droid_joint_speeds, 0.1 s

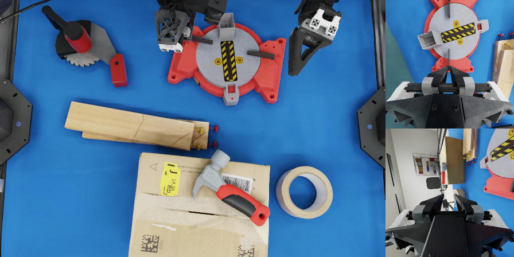R joints -55 9 33 56 96 -46, 85 -191 176, -87 37 -34, 33 -8 -94, 30. L joints 30 25 3 -18 49 51, 203 19 77, -5 -30 -95, -98 18 0, 3. Camera -178 7 784, 23 0 -97, 2 -100 1

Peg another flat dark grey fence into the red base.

[0.00, 0.00, 0.00, 0.00, 0.00, 0.00, 0.55, 0.01, -0.01, 0.00, 0.00, 0.00, 0.01, 1.00]
